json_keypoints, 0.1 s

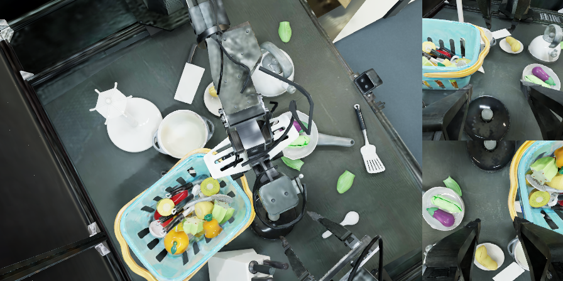R 65 30 182, -5 26 -96, 99 -8 -7, 39. L 54 175 173, 16 -93 -34, -97 -21 12, 59. Camera 162 39 759, -9 -15 -99, -86 50 0
{"right": {"points": [71.2, -1.7, 297.3, 35.6, 32.0, 183.8, 94.7, 27.4, 179.4]}, "left": {"points": [35.0, 286.2, 213.9, 15.4, 166.7, 177.8, 92.2, 183.3, 168.1]}}

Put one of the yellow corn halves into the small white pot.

{"right": {"points": [87.2, -7.1, 299.3, 53.4, 24.8, 184.9, 111.8, 30.2, 184.1]}, "left": {"points": [35.0, 286.3, 213.6, 15.3, 166.8, 177.4, 92.2, 183.3, 167.9]}}
